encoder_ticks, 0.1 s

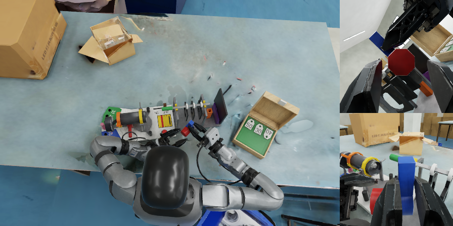R joints -8 -78 33 -37 60 -21 3, 255 -71 185, 64 77 -1, 77 -64 -2, 16. L joints -68 54 -108 -15 5 -21 62, 224 -35 150, 41 -84 36, -48 -53 -70, 49. Camera -30 9 983, 38 1 -92, 8 -100 2
1952,1164,2423,1632,2729,1812,2078,16,1278,2659,815,1879,2100,1810,2757,49

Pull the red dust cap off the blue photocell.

1949,1163,2418,1630,2727,1810,2073,0,1266,2633,830,1895,2075,1820,2745,52
